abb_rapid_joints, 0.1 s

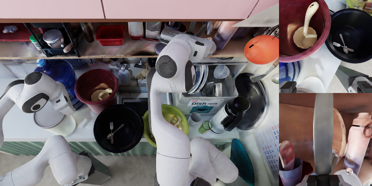R joints -97 -62 42 -117 8 137 73, 422 -222 767, 85 -46 -27, -47 -88 4, 15. L joints 0 -79 40 -153 36 92 65, 288 377 406, 10 -18 -98, -86 -50 0, 78. Camera -135 -12 1233, 51 0 -86, 0 -100 0
T_ROB_R: MoveAbsJ [-97.4,-61.7,41.5,-117.2,8.0,137.1,72.6], vmax, fine, tool0;
T_ROB_R: g_MoveTo 15.3;
T_ROB_L: MoveAbsJ [-0.1,-78.8,40.5,-153.2,35.8,91.6,65.2], vmax, fine, tool0;
T_ROB_L: g_MoveTo 77.7;

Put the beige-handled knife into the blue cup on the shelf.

T_ROB_R: MoveAbsJ [-100.6,-58.6,43.7,-115.7,7.0,142.1,71.7], vmax, fine, tool0;
T_ROB_R: g_MoveTo 10.6;
T_ROB_L: g_MoveTo 78.0;
